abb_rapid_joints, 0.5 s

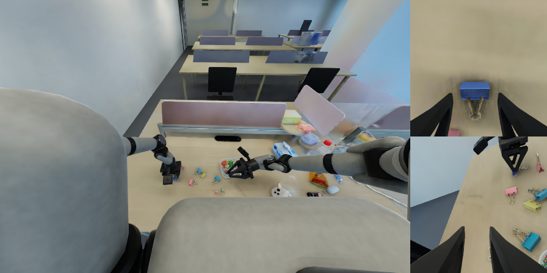R joints -42 46 -84 -74 58 -19 -66, 355 -65 138, -25 93 -26, 87 10 -48, 26. L joints -46 36 -74 -61 -68 -52 -30, 395 239 29, -18 -2 -98, -7 100 0, 48. Torso joints 698. Base. Camera 63 60 689, 71 0 -71, 0 -100 0
T_ROB_R: MoveAbsJ [-41.7,45.9,-84.2,-73.7,57.9,-19.4,-65.8], vmax, fine, tool0;
T_ROB_R: g_MoveTo 26.0;
T_ROB_L: MoveAbsJ [-45.7,36.4,-74.1,-61.4,-68.3,-51.7,-29.9], vmax, fine, tool0;
T_ROB_L: g_MoveTo 47.8;
Set_torso [697.8];
Set_base [0.0,0.0,0.0];

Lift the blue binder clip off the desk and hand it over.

T_ROB_R: g_MoveTo 25.8;
T_ROB_L: MoveAbsJ [-44.1,34.9,-73.3,-59.3,-70.4,-51.7,-28.7], vmax, fine, tool0;
T_ROB_L: g_MoveTo 48.5;
